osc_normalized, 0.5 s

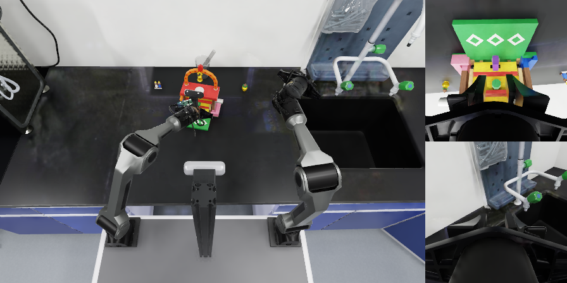R 458 -361 343, 75 -53 -41, -61 -79 -9, 30. L 506 37 89, 65 -11 -75, 20 98 3, 29. Camera -199 -12 1038, 50 -2 -87, -1 -100 2

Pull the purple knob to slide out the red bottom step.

[0.000, 0.000, 0.000, 0.000, 0.000, 0.000, 0.29, 0.021, -0.006, -0.074, -0.001, 0.016, -0.007, 0.35]
